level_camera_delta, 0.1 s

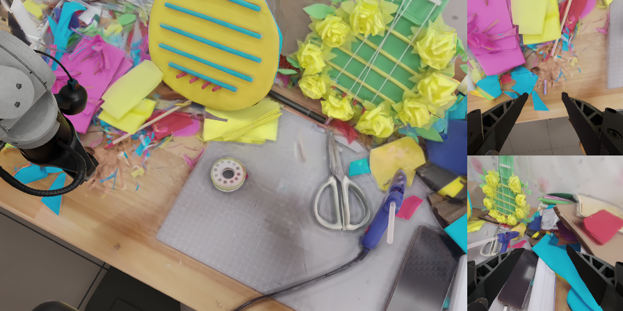R 361 648 90, 16 60 78, 98 -2 -19, 82. L -251 748 269, 0 100 1, 82 1 -58, 65. Camera 811, 0 94 35, 100 0 0

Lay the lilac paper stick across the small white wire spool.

L501499494498500500501
